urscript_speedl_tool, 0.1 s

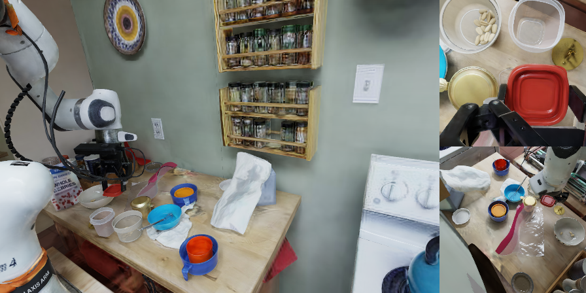R -414 427 744, -5 97 -23, -98 -1 18, 69. Camera 546, -3 37 93, 100 8 0

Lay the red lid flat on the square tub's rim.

speedl(in_tool([0.045, -0.002, -0.002, -0.05, -0.02, 0.17]), a=5)
rq_move(169)
